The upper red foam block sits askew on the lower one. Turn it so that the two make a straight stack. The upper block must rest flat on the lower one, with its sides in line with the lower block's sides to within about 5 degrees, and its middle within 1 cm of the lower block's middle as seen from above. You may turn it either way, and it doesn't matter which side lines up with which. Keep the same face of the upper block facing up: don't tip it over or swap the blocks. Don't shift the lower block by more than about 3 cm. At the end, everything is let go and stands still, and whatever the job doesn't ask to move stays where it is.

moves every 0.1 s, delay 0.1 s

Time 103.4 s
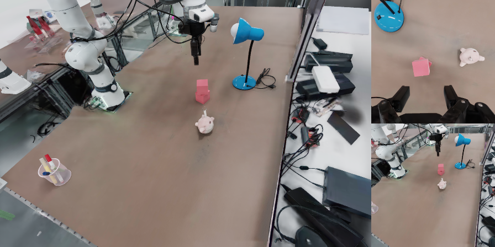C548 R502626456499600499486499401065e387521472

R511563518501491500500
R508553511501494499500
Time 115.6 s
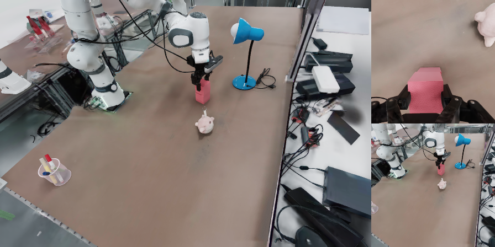C548 R504664461501600500433501426051e405529471

R499501500500500501514
R499500500500500501514
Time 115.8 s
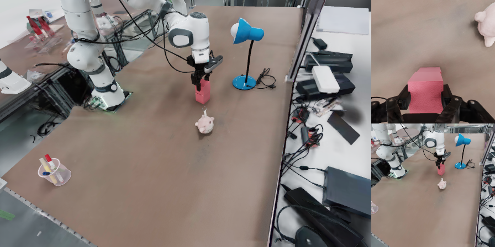C548 R504665461500600500433500426054e405529471

R499500500500500501511
hold
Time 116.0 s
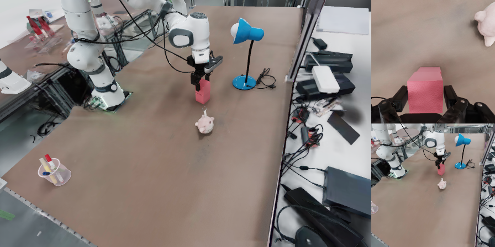C548 R504665461500600500433500426064e405529471

hold
hold
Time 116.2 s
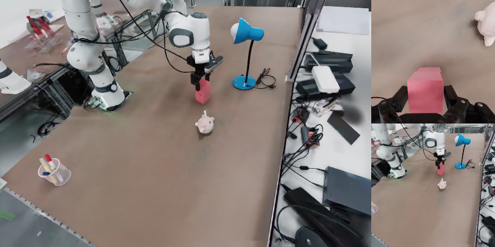C548 R504664461500600500433500426064e405529471

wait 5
R500490500
R500480500
R500463500
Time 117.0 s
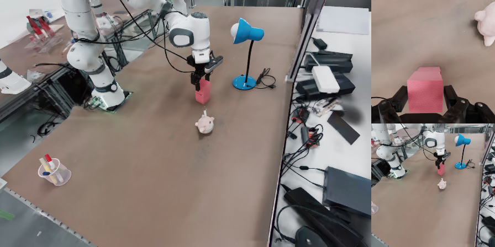C548 R504664461499600500433500426064e405529471

R499448500
R497440500
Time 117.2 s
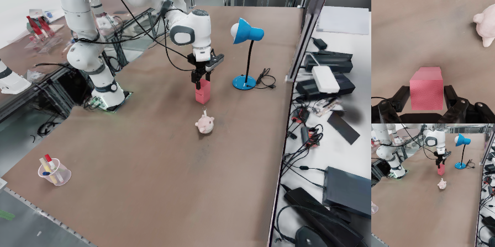C548 R505659461499600500433499426064e403528471

R495437501
R494455501
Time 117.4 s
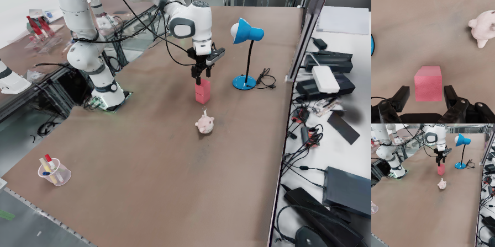C548 R506650461499600500433499426064e400526471

R493473501
R494490501
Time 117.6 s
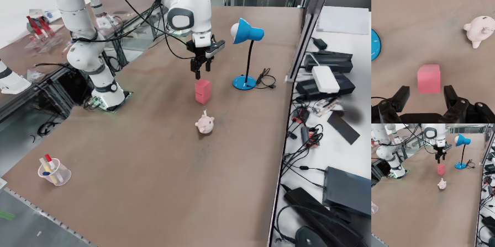C548 R505644461499600500433500426064e397525472

R495499501
R495501501
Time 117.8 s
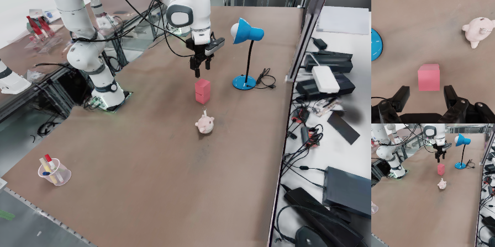C548 R505643461499600500433500426064e396525472

R495501501
R495501501
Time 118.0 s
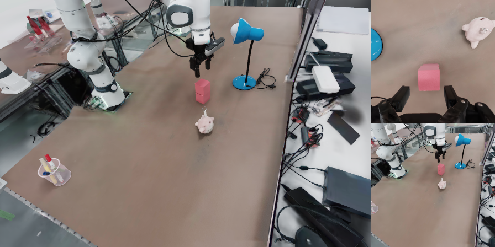C548 R505643461499600500433499426064e396525472

R496500501
R498499501
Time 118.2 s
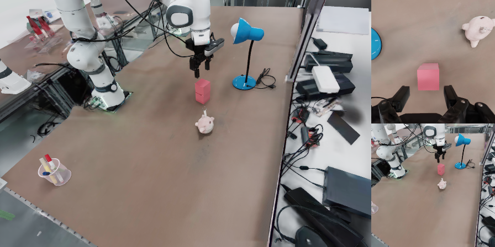C548 R504644461499600500433499426064e396525472

R499498500
R500497500
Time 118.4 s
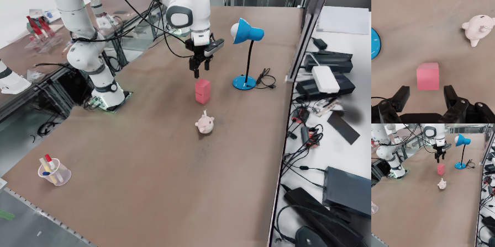C548 R504644461499600500433499426064e396525472

R500497500
R500498500
hold
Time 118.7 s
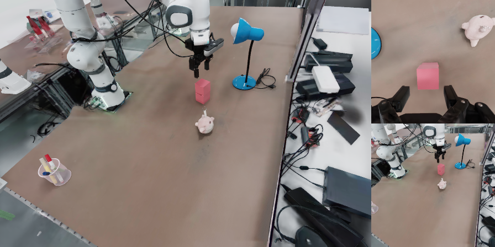C548 R504643461499600500433499426064e395524472

hold
hold
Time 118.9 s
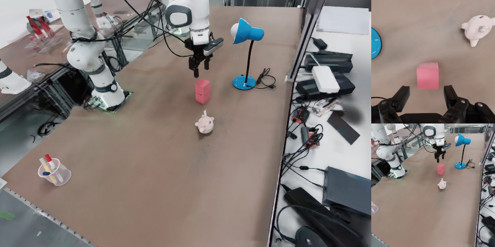C548 R504643461499600500433500426064e395524472

hold
hold
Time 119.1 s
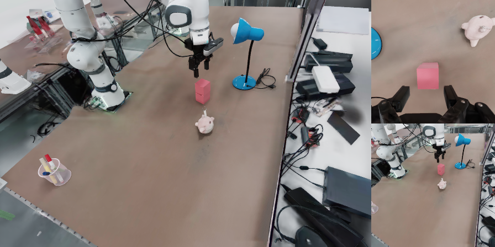C548 R504643461500600500433500426064e395524472

hold
hold
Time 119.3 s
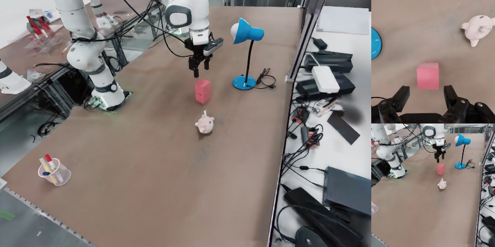C548 R504643461500600500433500426064e395524472

hold
hold
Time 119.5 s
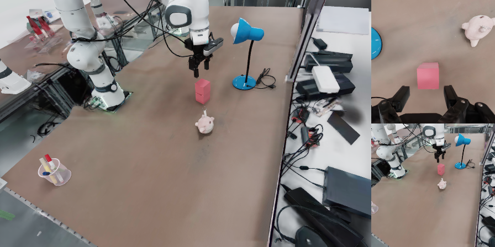C548 R504643461500600500433500426064e395524472

hold
hold
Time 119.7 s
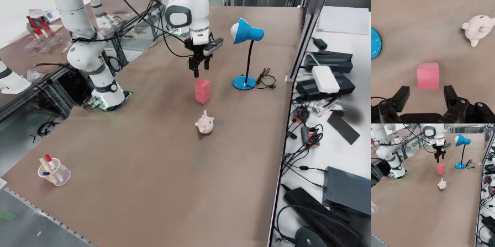C548 R504643461500600500433500426064e395524472

hold
hold
